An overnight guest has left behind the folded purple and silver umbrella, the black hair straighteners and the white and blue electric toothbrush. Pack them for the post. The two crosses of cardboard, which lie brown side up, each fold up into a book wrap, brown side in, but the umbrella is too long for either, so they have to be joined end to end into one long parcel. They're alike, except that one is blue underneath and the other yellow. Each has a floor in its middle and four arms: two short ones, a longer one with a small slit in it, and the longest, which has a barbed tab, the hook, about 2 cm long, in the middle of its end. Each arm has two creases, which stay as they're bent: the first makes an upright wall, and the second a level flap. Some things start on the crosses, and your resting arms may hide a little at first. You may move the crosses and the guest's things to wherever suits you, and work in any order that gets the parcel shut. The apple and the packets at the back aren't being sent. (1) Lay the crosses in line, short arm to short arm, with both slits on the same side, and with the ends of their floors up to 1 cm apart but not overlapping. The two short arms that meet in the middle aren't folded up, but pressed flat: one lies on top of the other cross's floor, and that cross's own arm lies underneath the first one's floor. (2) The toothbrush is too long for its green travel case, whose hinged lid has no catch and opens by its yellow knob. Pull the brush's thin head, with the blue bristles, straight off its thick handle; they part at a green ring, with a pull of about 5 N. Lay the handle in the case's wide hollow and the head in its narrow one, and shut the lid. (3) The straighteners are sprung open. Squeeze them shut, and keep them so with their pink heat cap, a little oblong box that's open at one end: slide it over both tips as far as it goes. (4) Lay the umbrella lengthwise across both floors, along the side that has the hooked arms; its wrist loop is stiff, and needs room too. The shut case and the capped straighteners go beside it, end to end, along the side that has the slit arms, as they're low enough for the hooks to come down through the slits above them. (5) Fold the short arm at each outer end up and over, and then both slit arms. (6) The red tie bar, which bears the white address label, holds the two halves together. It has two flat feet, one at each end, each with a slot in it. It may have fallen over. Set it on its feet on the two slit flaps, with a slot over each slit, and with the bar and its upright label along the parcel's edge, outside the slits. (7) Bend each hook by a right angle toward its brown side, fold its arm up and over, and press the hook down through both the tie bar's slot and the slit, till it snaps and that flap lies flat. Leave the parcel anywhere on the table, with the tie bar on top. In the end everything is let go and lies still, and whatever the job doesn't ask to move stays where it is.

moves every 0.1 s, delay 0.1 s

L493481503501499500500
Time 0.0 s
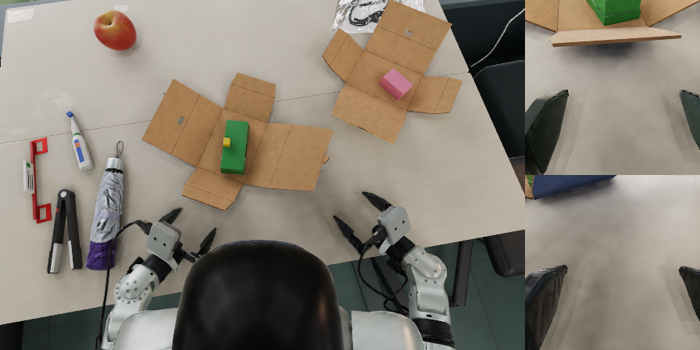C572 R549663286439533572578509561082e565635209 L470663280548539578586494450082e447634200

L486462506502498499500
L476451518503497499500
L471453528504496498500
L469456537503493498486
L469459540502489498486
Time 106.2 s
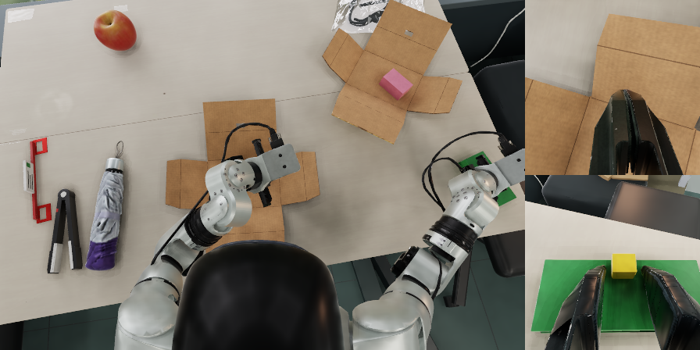C572 R627661300573560532540501408027e568634251 L516655304559572537535518408000e466641262

L509502498494501499500
L510501498495501499500
L512502497494501498500
L511502497494501498500
L510502498494501498500
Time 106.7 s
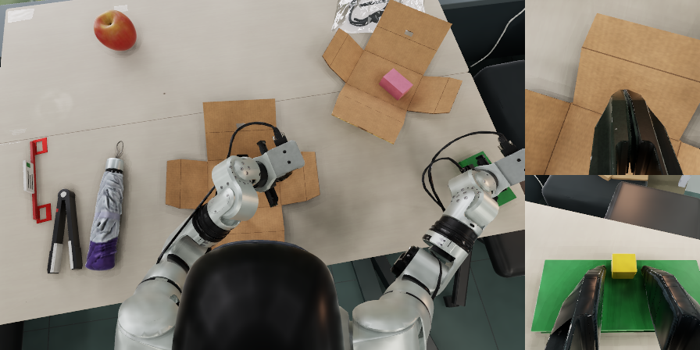C572 R627661300573560532540501408027e568634251 L519658303561574529537506407000e469641263

L510501498495501498500
L509500498497501499500
L507498499
L505497500
L505496500502503501500
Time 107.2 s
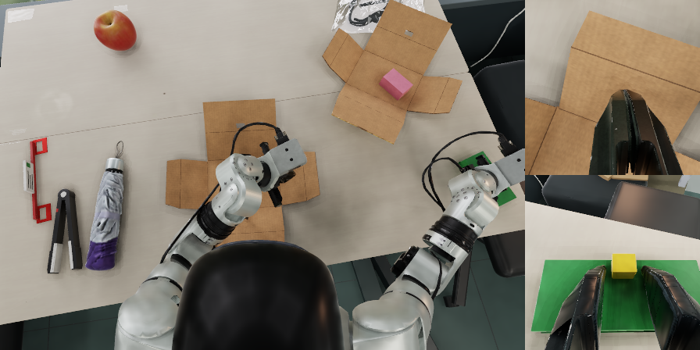C572 R627661300573560532540501408027e568634251 L520660302562575525539498408000e471640263

L505495500502503500500
L504497499
L503499498
L502499499
hold
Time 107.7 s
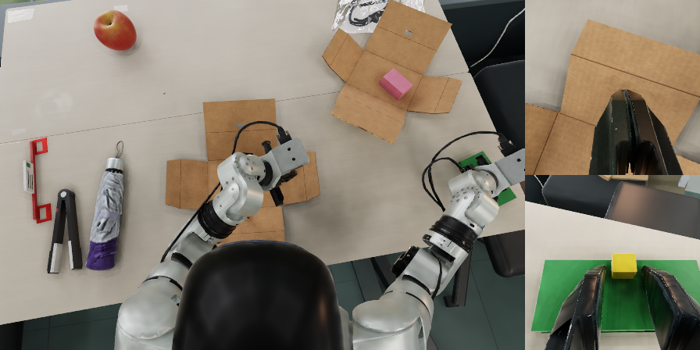C572 R627661300573560532540501408027e568633251 L521659302562574525537500407000e472640263

hold
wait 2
R502500502 L504505499
R505498504500499501500 L507510498500501500500
R504499503 L509516499
R502500500 L508518500
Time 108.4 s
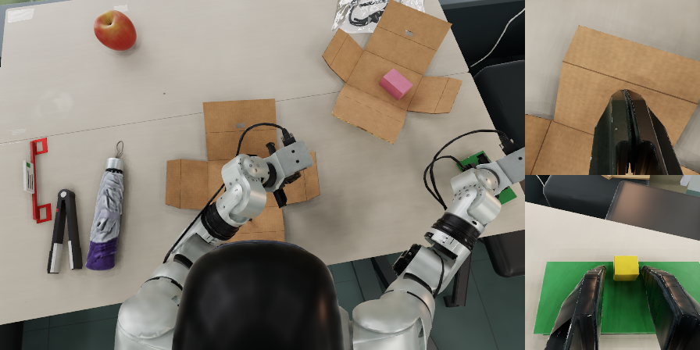C572 R628661301572561533540502409027e568633251 L524660301563574524536500407000e473641262

R502499499500500499478 L506518501
R501499499500500500478 L504519501
R495499495500505500490 L501515500
R489499492500509500491 L499510500
R484498489500513500491 L499505500
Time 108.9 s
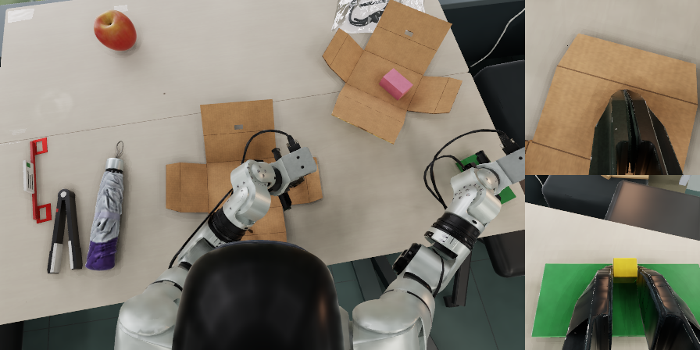C572 R627661300573561531538501408016e567633252 L526667301563574524536500407000e475643259

R484498487500514499490 L499503499
R484498486500514500490 L499502499
R485497486500514499490 L499502499
R486498486499513499490 L499502499
R488498488499512499490 L499502499
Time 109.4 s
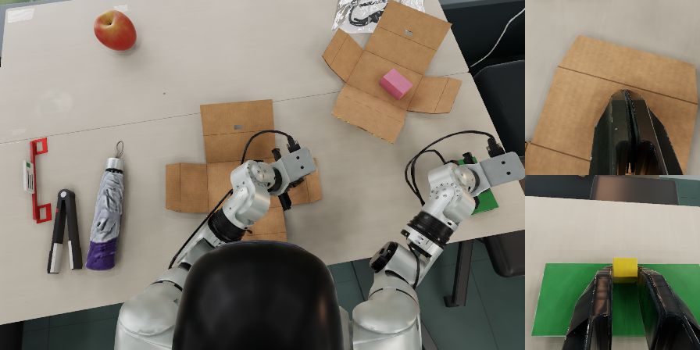C572 R619661296577561517520502402016e560638253 L526667302563574524535500407000e475643258

R490498490499510499490 L499502499
R494498492499507499490 L499502499
R496498493499506499490 L499502499
R495498492499506499490
R494498492499507499490
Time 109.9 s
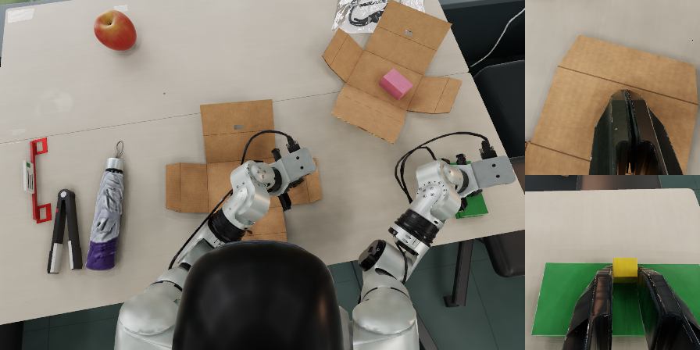C572 R615661293578561509510502401016e556640254 L526667302563574524536501407000e475643258

R494498492499507499490
R494498492499507499490
R496498493499505499490
R499498495499503499490
R501498496
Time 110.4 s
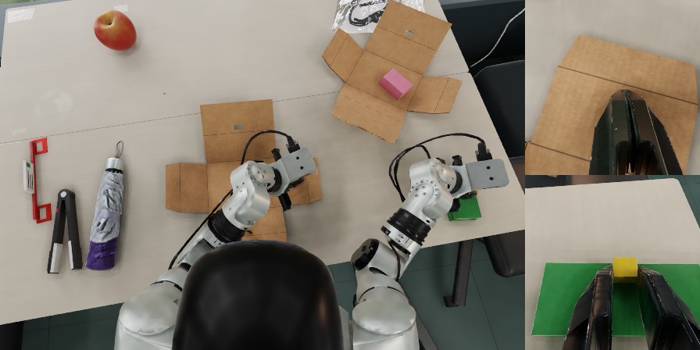C572 R612661292579562504503502400016e553640255 L526667302563574525536501407000e475643258

R501498497
R501498497
R501498497
R501498497
R501498497
R501498498
hold
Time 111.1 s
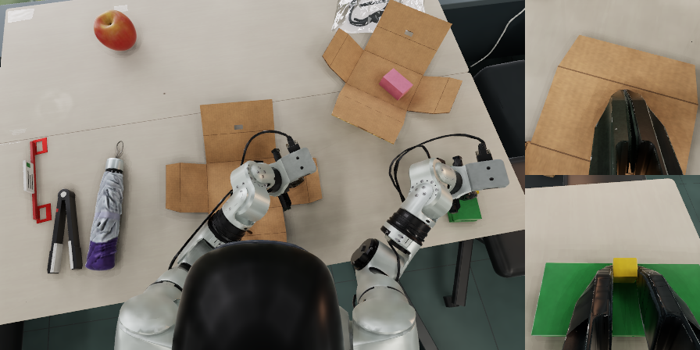C572 R612660291579561502502501400016e553640255 L526667302563574525536501407000e475643258

hold
hold
R500499500501500500517 L499492500
R500500500501500500517 L499483500
R498490502502500500511 L500475501
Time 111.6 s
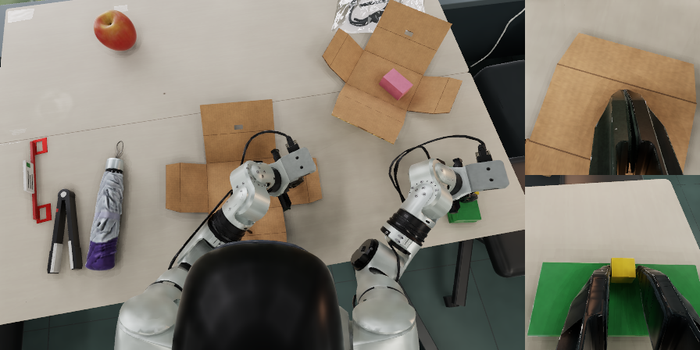C572 R612660290579561500501499400025e553640255 L525667301562575523537498407000e475643259

R496481504 L504469503503501500500
R495477504 L489472503504500499540
R496477504 L473477501504498498540
R497478504e493494513 L465478501505497497540
R498484504e492495512 L480480501505498496526
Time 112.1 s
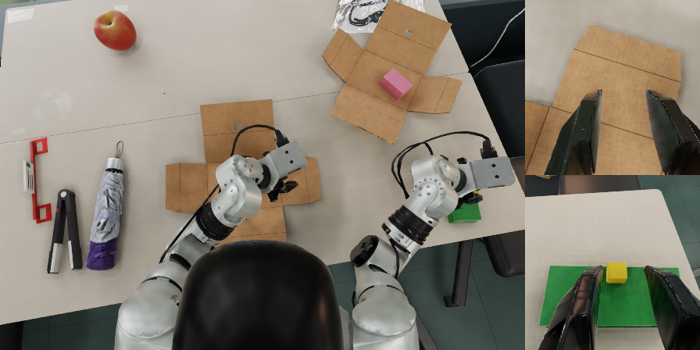C572 R610654290579562500501499400031e553640256 L519660300561575523539497408039e469640263

R504483505500497495500 L479480502505498496513
R508479509499493491500 L472479503505497496500
R509473516499490488500 L464477503506496497500
R506480512500493492500 L479481502505498496500
R506482512499492492500 L478481502504498496500
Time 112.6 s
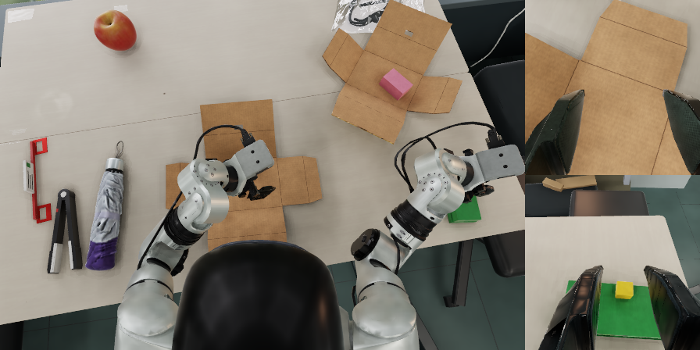C572 R612647293583555505508496400031e553638258 L505654300562573529544498410058e458640261

R506481513498491491500 L472480502504498496500e473491496
R508476515498490489500 L464478502505497497500e467489493
R504483511499492493500 L478482501504499496500
R504485510499492493500 L478481502505498496500
R504484511499491492500 L471480503505497497500
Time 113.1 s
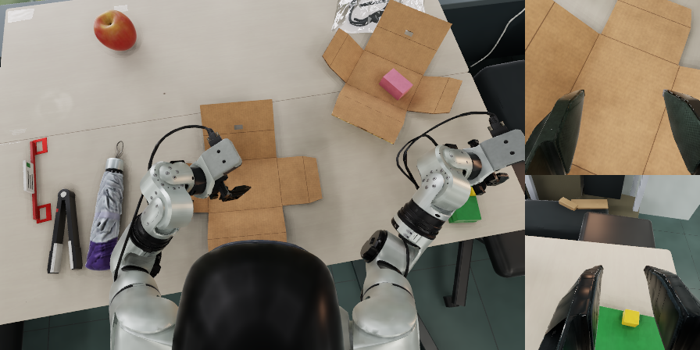C572 R615641297588546513519490402031e557636258 L493650299564570532547496412058e447637258

R506479513499489490500 L462478502505496497500
R503484510500492493500 L475482503505498498500
R503485508499492493500 L474482503506497498500e480489489
R502485509499491492500 L469481502506495498500e478487485
R504483509498489490500 L462479500505494497500
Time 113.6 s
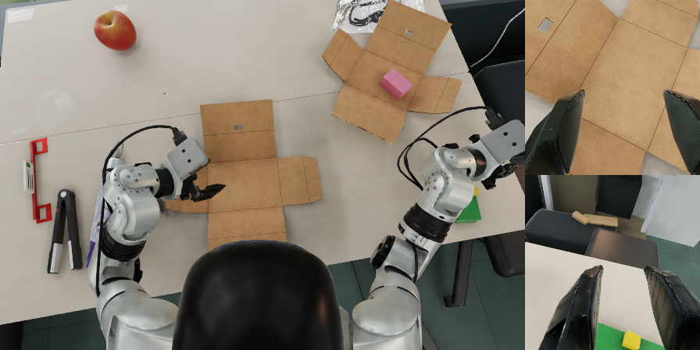C572 R617636300590537523531483406031e561636255 L480645298563568536553496415058e440635252

R502486508500492493500 L476481503506496497500
R501487507500492494500 L473483503505495498500
R501487508499491493500 L467484501505493499500
R502485507498489491500 L458483499504491500500e483486478
R501488507500492494500 L471484501505494500500e486486484
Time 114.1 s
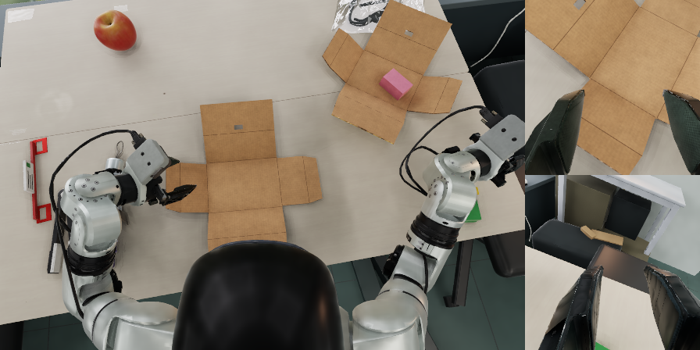C572 R618633303590529534541474413031e565635251 L466641297562566543560495420058e433632245

R500489506501492495500 L472484501505493499500
R500489506500490494500 L468485500505491499500
R501487506499489492500 L457484498505488500500
R500488506500492494500 L470485500505492501500e491488484
R499489506500491494500 L469486499505490501500e492487483
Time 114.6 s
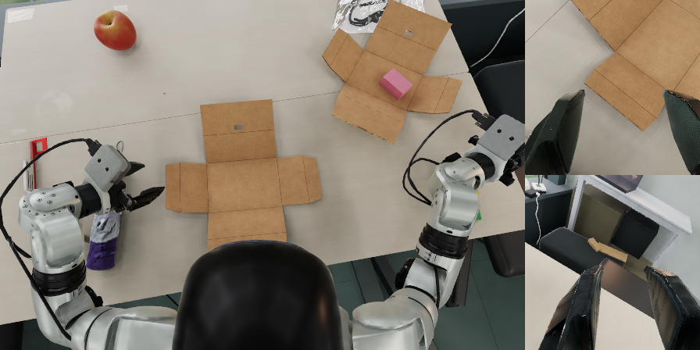C572 R618630305586523545550465421031e569634246 L452639295556565551571494429058e428629237

R500490505499489493500 L466487497504488501500
R501488504499489492500 L462487496504486501500
R499488505499487492500 L460489495504484502500
R498488505498486491500 L458492493503482503500
R499488503499489492500 L465492495503485504500e497491484
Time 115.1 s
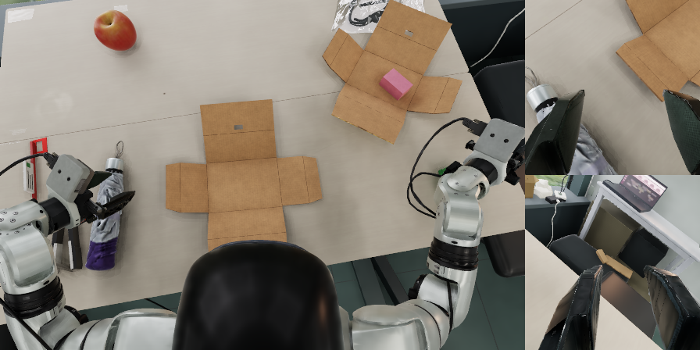C572 R618630306579519558559455433031e573632240 L438638291546566560583492444058e426625229

R497489504499488492500 L465496493502485504500e497490484
R497490503498486491500 L465498491501484503500
R498488503499489492500 L472495495502487503500
R496488503499488492500 L471499493501485503500
R495489503498486491500 L466504490499483504500
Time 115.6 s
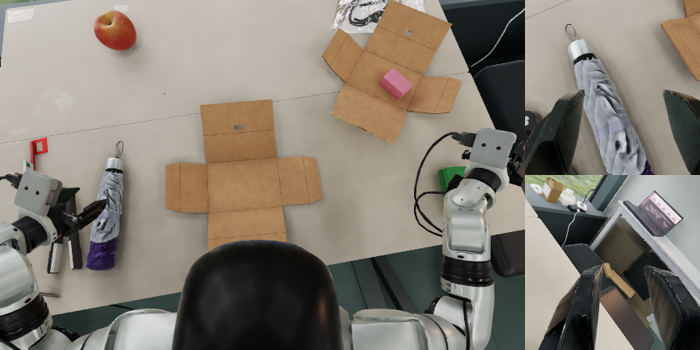C572 R616630308569516571566444450031e577629232 L425640287530569566593493464058e426623222

R497489502499489492500e504494489 L470503492499486504500
R495489504499488492500e503495491 L470505491498485505500
R495491502498487491500 L467510488497483505500
R498490501499490491500 L472507489498486504500
R496489502499490491500 L472509489497486504500
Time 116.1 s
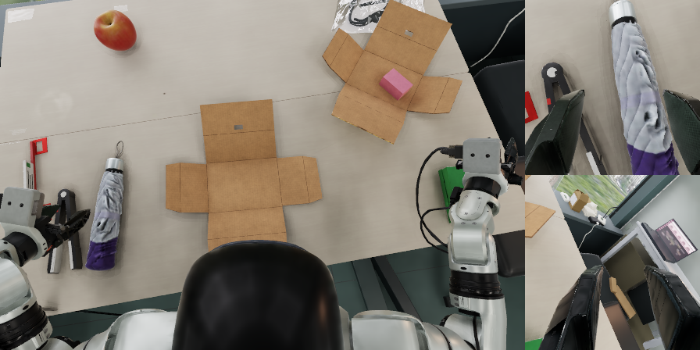C572 R612632308554517582568433469031e579626227 L414646281514574566599493487058e427624219

R494492502497487491500 L470513486495484505500
R496493501497490492500 L475511489496486505500
R494494502497489492500 L475513487495486504500
R490496502496487491500 L472517485494485504500
R493495501497489493500 L476513488495487504500
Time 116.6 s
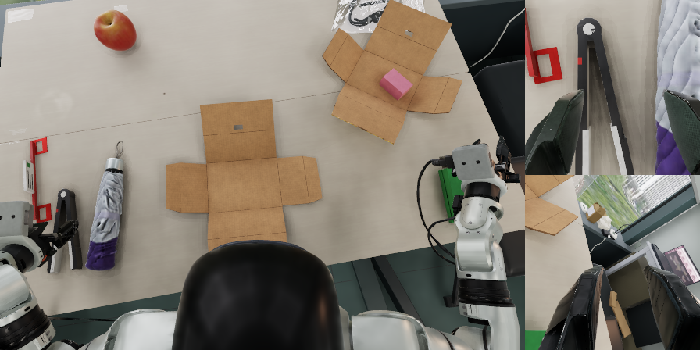C572 R608633309541519589565425486031e580622224 L405654276500580560600495508058e429626218

R490496501497488492500 L485504494497493504500
R487499501495486491500 L491497499500498504500
R482503501493484489500 L493495501501499503500
R479505502492483489500 L493494502501500504500
R477507501491483490500 L494494501501500503500
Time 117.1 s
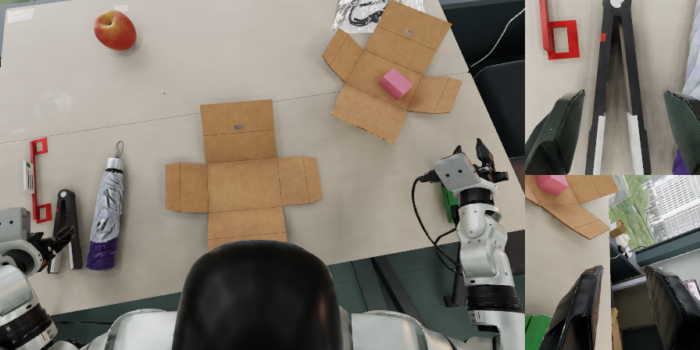C572 R600637310523526594556418510031e581618222 L402658273494583556599496516058e429627218

R477509501491483490500 L494494502501500504500
R476510501491483490500 L495494502502500503500
R476511501491483490500 L496495501
R477511507492485490500 L498497501
R480510511493488491500
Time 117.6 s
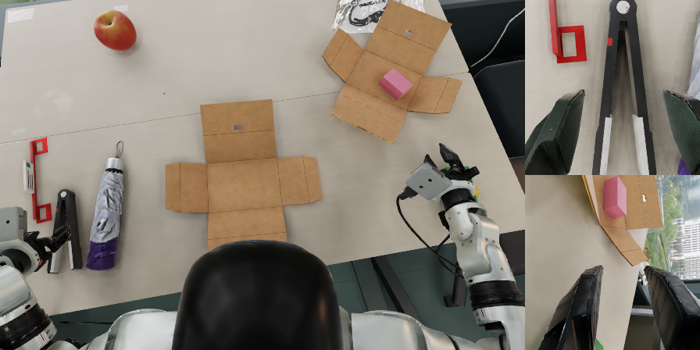C572 R588645310501541591539416537031e583615223 L400657274492582557599498516058e429627218

R485509512495491493500
R493507512497495495500
R499504513499499497500
R501502513
R503500511
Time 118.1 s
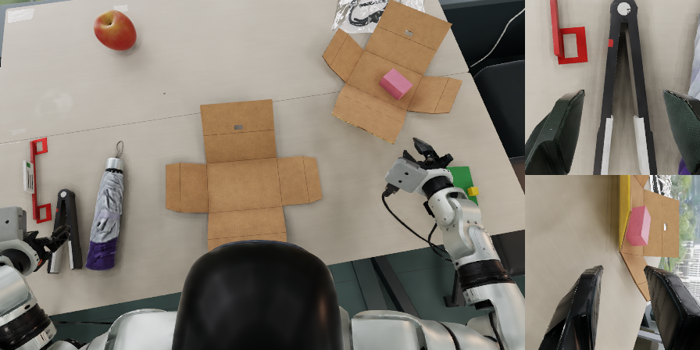C572 R580650316493547588528416547031e583617230 L400656274492582557599498516058e429627218

R504498510501501498500
R504496509
R504495510
R504495510
R504495509
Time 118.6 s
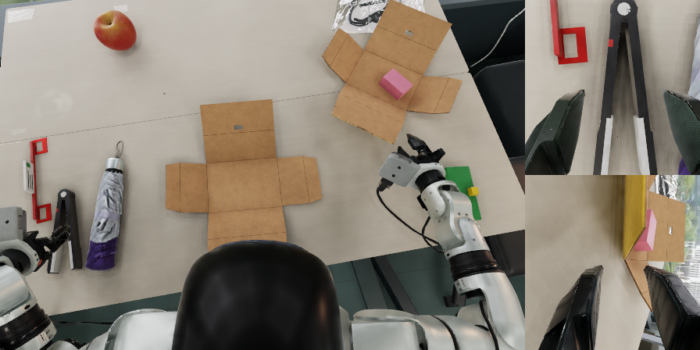C572 R579653319493548587526416548031e582619233 L400656274492582557599498516058e429627218

R505494506 Le498496498
R506492504 Le498496498
R506490504 L502500502
R506490504 L501499502
R505491504
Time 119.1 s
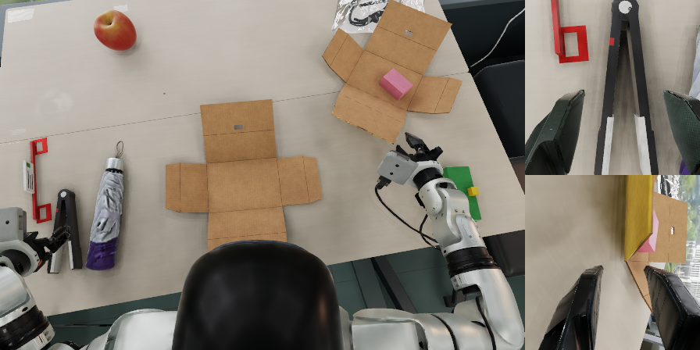C572 R579653320494548587526416548031e581620234 L400657273491582557599499516058e429626217

R504493503
R502496501
R501498500
hold
hold
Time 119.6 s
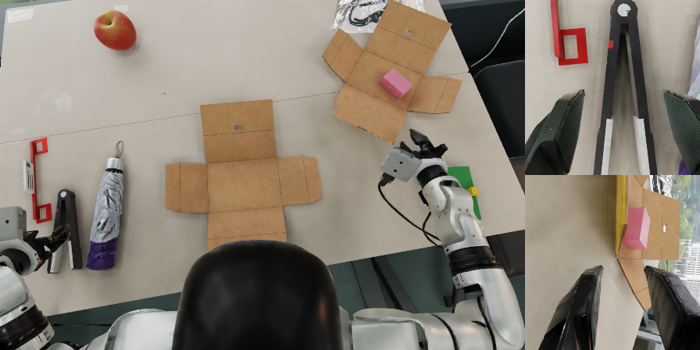C572 R580651321495547588526415546031e581620235 L400656274492581557599499516058e429626218

hold
R493502505 L501509501
R489503509 L502517501499500500500
R488505509501500500500 L502519501
R489507506 L502517501
R490506507 L500514501
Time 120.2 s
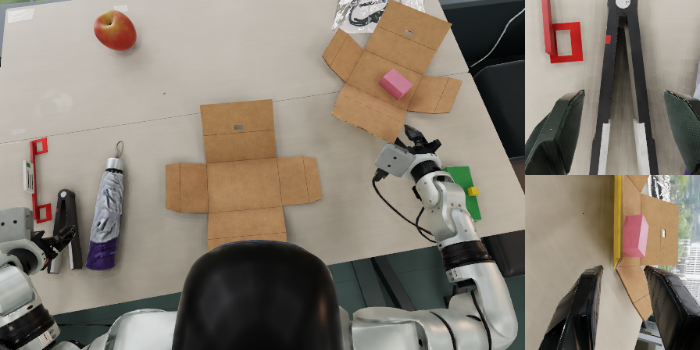C572 R577652323495546589527415546031e580621237 L401660274492582557599498516058e430628218

R490504507 L500513500
R491504506501500499500 L500511500
R494504503 L500509500
R496502502 L500509500
R497501501 L500510500
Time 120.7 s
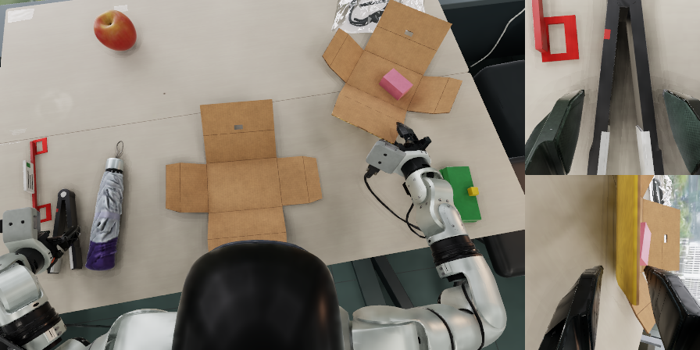C572 R574653326496545589526415545031e579624239 L401664275492582557599498516058e431630218

R496500502 L500511500
R496500501 L500509500
R497500501500499500469 L501506500
R498500501500499500469 L501504500
R499500500500500500483 L501503500
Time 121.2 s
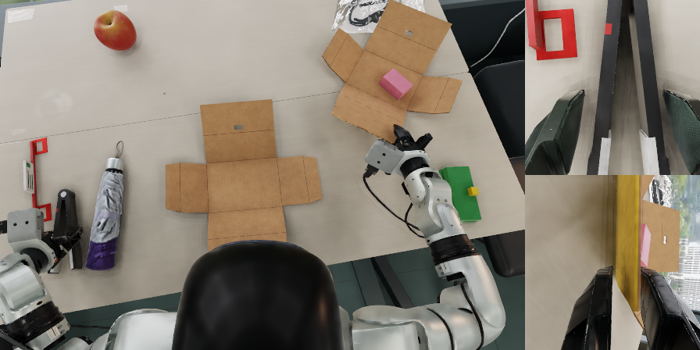C572 R574653326496545589526414545009e579624239 L400667275492582557599498517058e431631218

R500501500 L501503500
L501503500
L501502500
L500501499499500500460
L500501500500500500460
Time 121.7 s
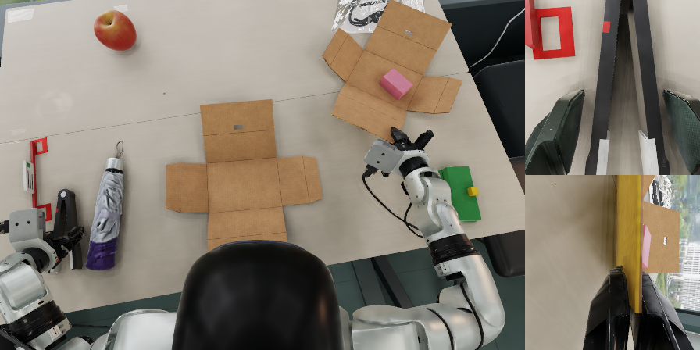C572 R574653326496545589526414545002e579624239 L401667275492582557599498516051e431631219

L500500500500500500460
L500500500500499500476
L500500500500500500479
L500500500500500500479
L500500500500500500479
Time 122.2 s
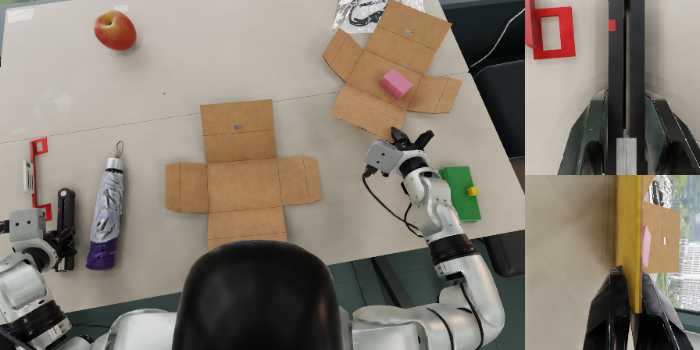C572 R574653326496545589526414545002e579623239 L401667275492582557599499517022e431631219

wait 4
R500492490500497500498
R501483481500494500498
R501483470500490501498
R499486466502487502498
R497488470503488503498
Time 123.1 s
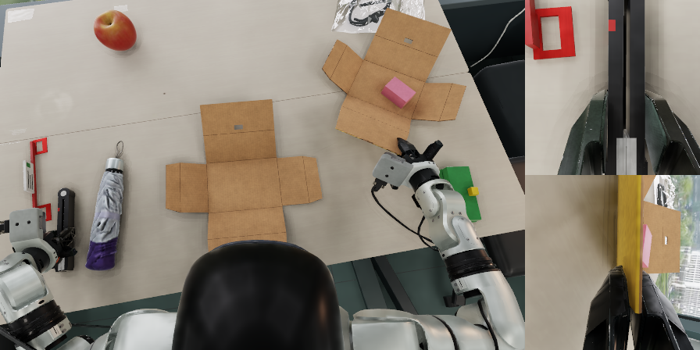C572 R575652317491548587521415549002e582618232 L401667275492582557599499517022e431631219

R496487471504487503498
R498487468504487502498
R500488470504489502498
R501488471504489502498
R501488469504488501498
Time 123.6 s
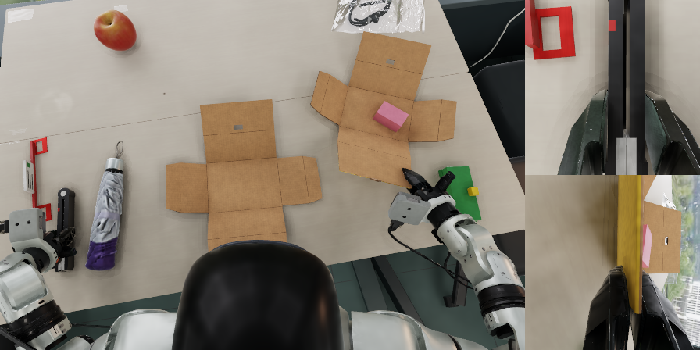C572 R575651301474548584514416552002e583610222 L401667275492582557599499517022e431631219

R502490470503488500498
R502491469503488500498
R503492465502488500498
R503494466501489501498
R501495465501489501498
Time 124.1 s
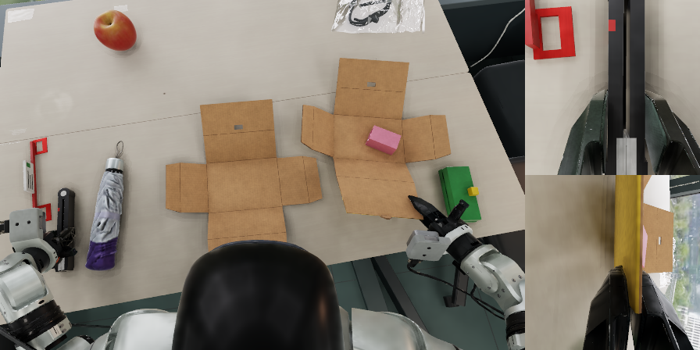C572 R575649286459547578504415553002e583605216 L401667275492582557599499517022e431631219

R499495463501489501498
R499497467500491501498
R488498475500494501498e493504482
R478499480e490502476
R469499485
